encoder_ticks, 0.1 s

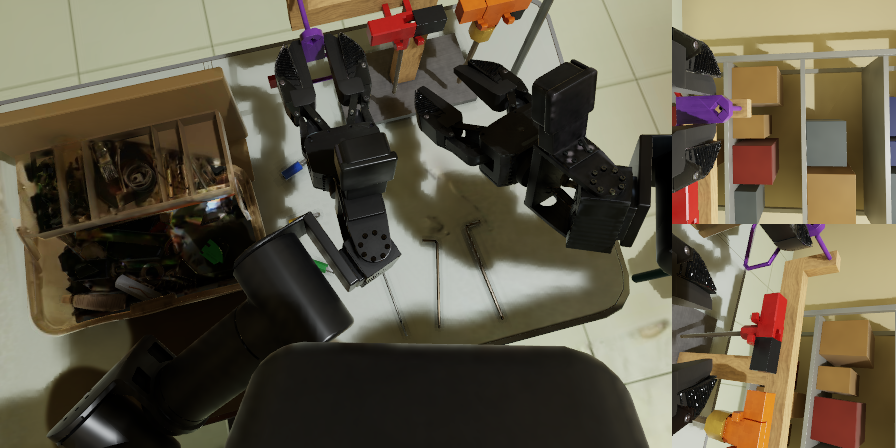R joints -81 -85 112 -145 -76 -3 -43, 437 -178 206, 87 30 -40, 32 -95 0, 46. L joints -21 16 -59 -124 23 27 69, 482 -26 265, 100 2 1, 2 -100 -2, 26. Camera 156 24 780, 23 -5 -97, -23 -97 0
1125,1078,3324,403,1188,2015,1556,46,1808,2228,1378,635,2308,2360,2832,26

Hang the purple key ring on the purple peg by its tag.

1125,1078,3324,403,1188,2015,1556,46,1803,2226,1384,644,2312,2356,2826,0
